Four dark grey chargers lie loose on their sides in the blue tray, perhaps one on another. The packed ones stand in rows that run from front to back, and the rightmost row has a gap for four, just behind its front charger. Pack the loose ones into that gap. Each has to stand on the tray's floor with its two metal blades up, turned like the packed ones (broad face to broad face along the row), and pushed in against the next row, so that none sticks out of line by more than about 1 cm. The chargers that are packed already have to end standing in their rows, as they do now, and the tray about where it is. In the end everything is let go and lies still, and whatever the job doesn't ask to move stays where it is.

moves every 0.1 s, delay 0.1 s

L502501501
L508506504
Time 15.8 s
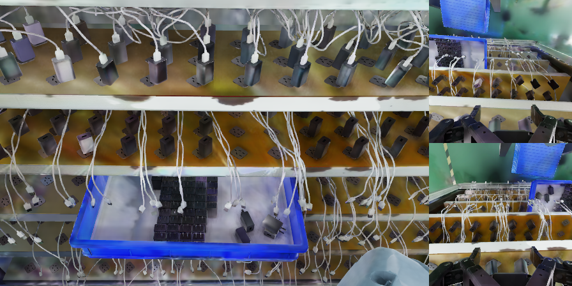C544 R614589373498589545400498499087 L382586371499587549400501497088

L518513509499499499500
L531521515
L545530520499498498500
L560539522499497498500
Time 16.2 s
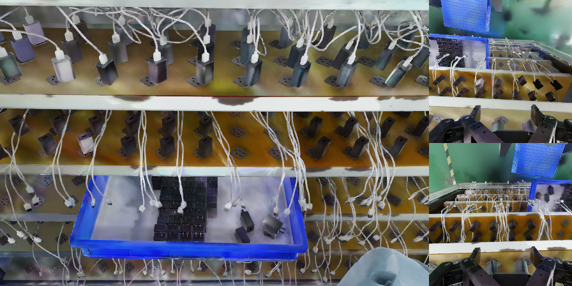C544 R614589373498589545400498499087 L387590374499588548400501497088

L573547523499497498500
L587553520500496498500
L598559515501496498500
L608563507502496497500
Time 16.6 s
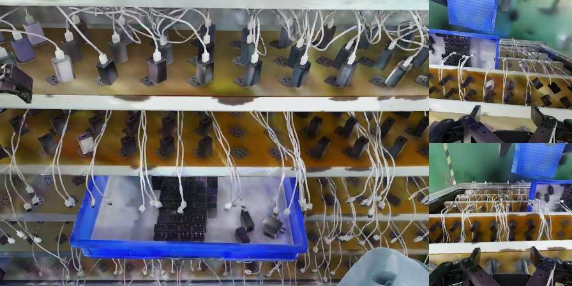C544 R614589373498589545400498499087 L405601379500588548400503494088

L615566497504497497500
L589551494504498497500
L592552485505498496500
L594553476506498495500
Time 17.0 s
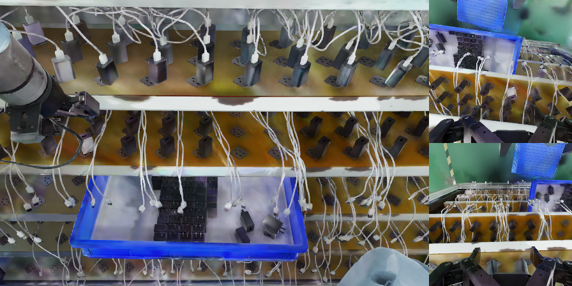C544 R614589373498589545400498499087 L433617379501586550401506491088

L602557466507498494500
L606559455509499492500
L582546462507499493500
L579544455508500492500
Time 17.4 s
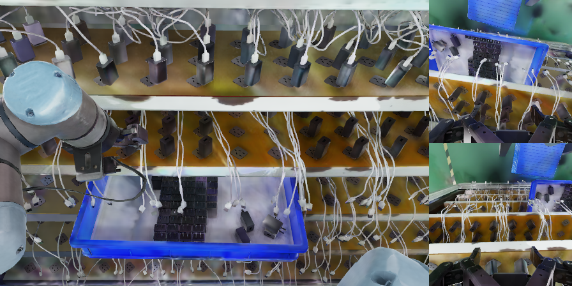C544 R614589373498589545400498499087 L454629371504583555401511490088

L575543449508501490500
L575544442509502488500
L573543436509503487500
L566540434508503486500
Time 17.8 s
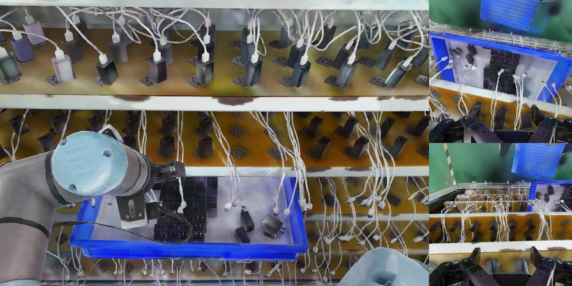C544 R614589373498589545400498499087 L472639359511579561402520492088

L558536435507503486500
L548531440506503486500
L539525447505503487500
L529520457504503489500
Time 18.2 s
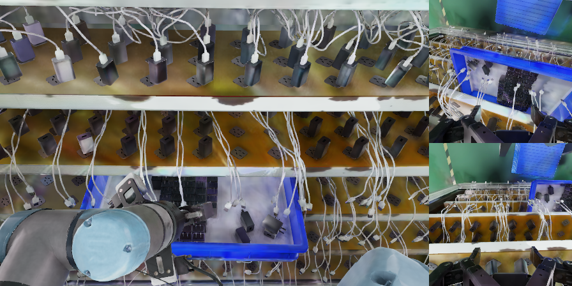C544 R614589373498589545400498499087 L486647344522573564405531496088

L520514468503503492500
L513509480502502495500
L507505488501501497500
L504502494
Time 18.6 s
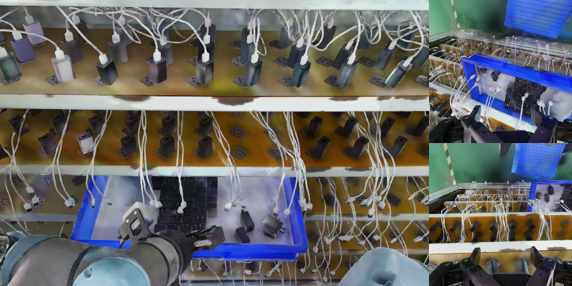C544 R614589373498589545400498499087 L490651336528570566407538499088

L502501497
hold
hold
hold
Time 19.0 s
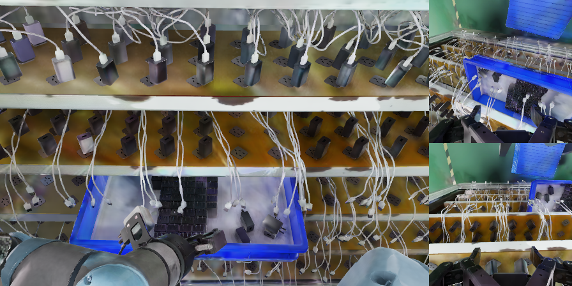C544 R614589373498589545400498499087 L491651336528570566408538499088

hold
R497504501
R489517505499499500500
R476535511497498500500
R459557515496497500500
R440579516494496500500
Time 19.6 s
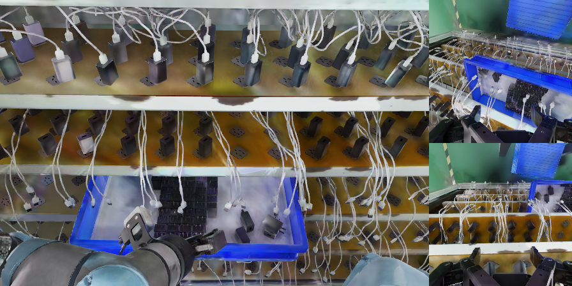C544 R610594375497590544400498498087 L491651336528570566408538499088

R421596512494496499500
R434579507495497499500
R423586498496496498500
R415591487497496498500
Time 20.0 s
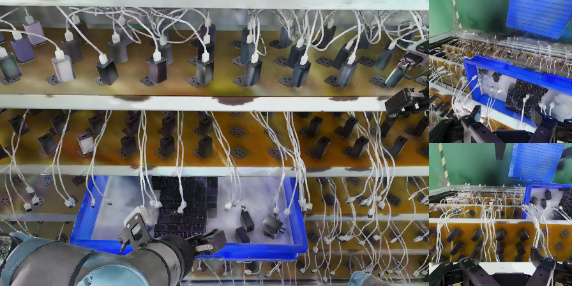C544 R594614378496592540400498495087 L491651336528570566408538499088

R431572487498497498500
R425577476499497498500
R425577467500497498500
R427576459501497498500
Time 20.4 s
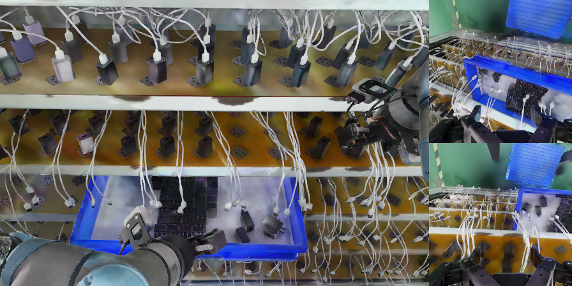C544 R576633375497592538400500492087 L491651336528570566408538499088

R434569456501497498500
R450553462
R468535472
R482521483
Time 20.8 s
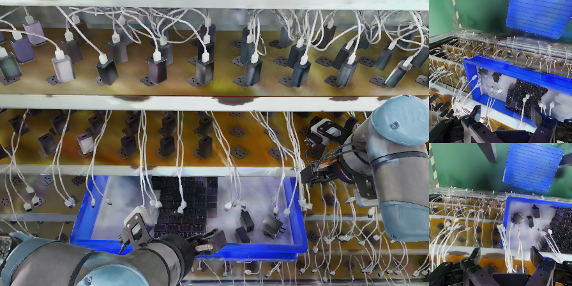C544 R561649365497592539401501490087 L491651336528570566408538499088

R491511491
R496506495
R498503498
R499502499
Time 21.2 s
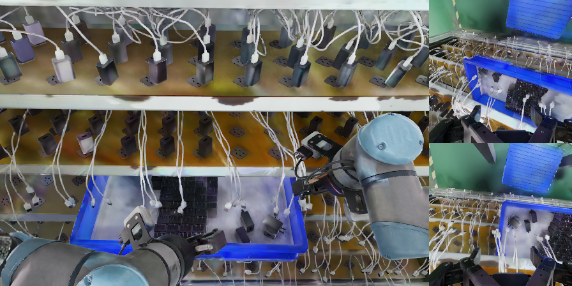C544 R559651363497592539401501490087 L491651336528570566408538499088

hold
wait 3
R498501501
R492506505499499500500
R482514511497497500500
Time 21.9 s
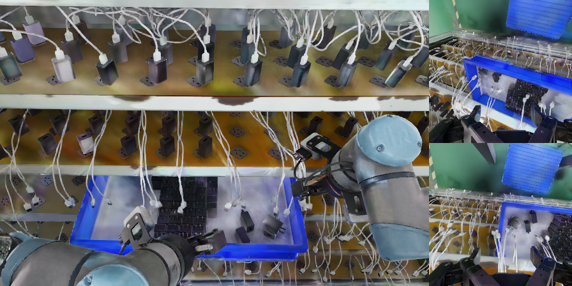C544 R558652363497592539401501490087 L491651336528570566408538499088

R471525517494495500500
R458537521492494500500
R447551523490492500500
R438564521488492499500
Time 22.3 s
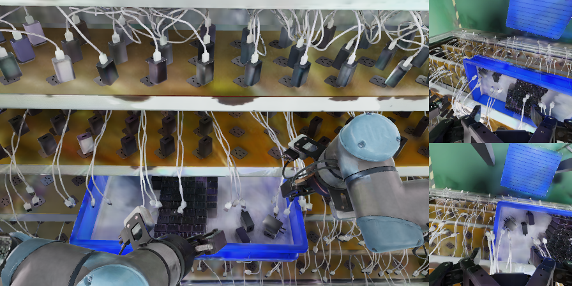C544 R551659367496594534401501486087 L491651336528570566408538499088

R432576517488491499500
R430585510488491498500
R432589503488491497500
R438586496490492497500
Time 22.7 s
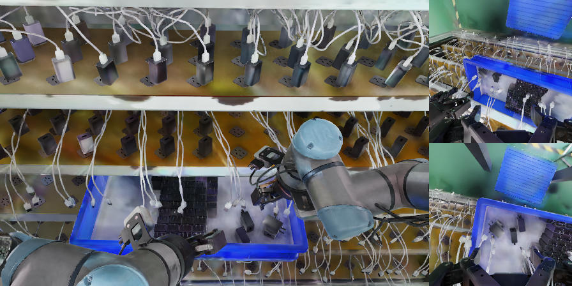C544 R535677371495597524402500478087 L491651336528570566408538499088

R448577492491493497500
R461559492494495498500
R475539494496497498500
R485523497498498499500
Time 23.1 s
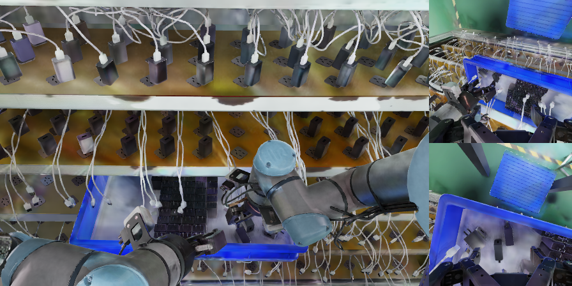C544 R523695369496599516404501473087 L491651336528570566408538499088

R492511499
R496505500
R498502501
hold
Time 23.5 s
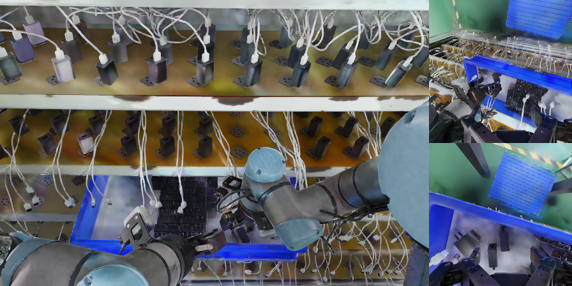C544 R521697368496599515404501472087 L491651336528570566408538499088

hold
hold
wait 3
R500505501500500500462
R499510502500500500462
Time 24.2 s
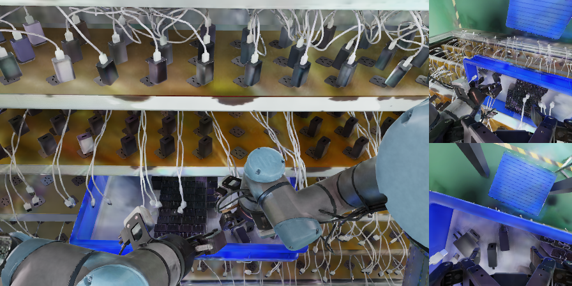C544 R521697369496599516404501472087 L491651336528570566408538499088

R499515503500500501462
R498518503
R498520504500500501476
R498521504500500501492
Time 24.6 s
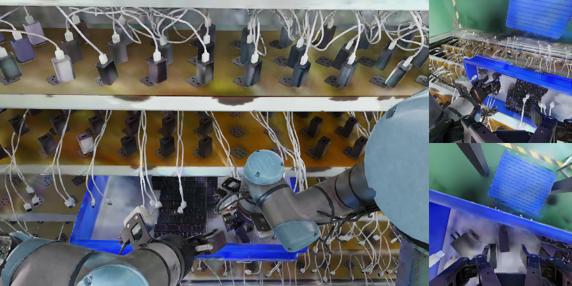C544 R521701370496599516404500472049 L491651336528570566408538499088

R499522504
R499522504
R499522504
R499522503
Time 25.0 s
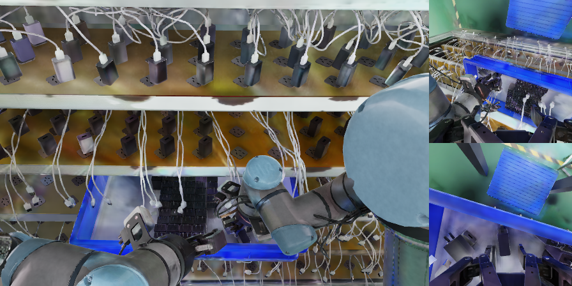C544 R520706370495599516404500472049 L491651336528570566408538499088

R499522503
R499522503
R499520503
R499518503
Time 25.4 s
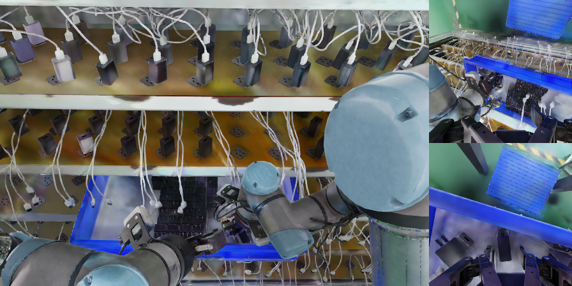C544 R520711371495599516404500472049 L491651336528570566408538499088

R500515502 L501502502500500500460
R500513502 L502505504500500499460
R500509501500500500460 L504508507501500499460
R500506501500500500460 L505512509
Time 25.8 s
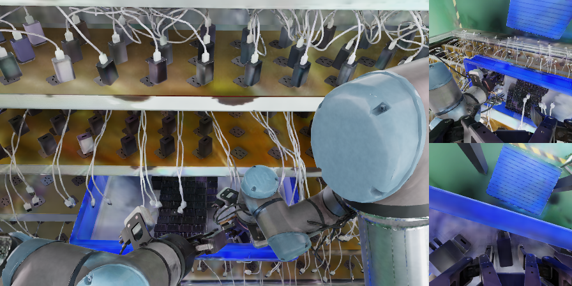C544 R520714372495599516404500472049 L491651336529570566408539499078

R500504500500500500460 L505513511501500499460
R500502500 L506514511501500498465
R500502500500500500465 L506514512501500498480
R500501500500500500475 L506515512501500498481
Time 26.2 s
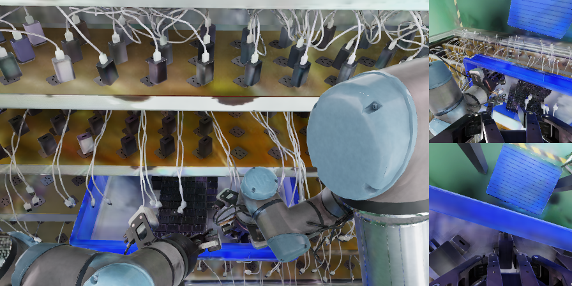C544 R520715372495599516404500472025 L493654338530569566408540499043

R500496499500506504475 L506515512501500498486
R499491499499512508475 L506515512
R498486498498518512490 L506515511501500498500
R498481497497522516490 L506515511501500498500
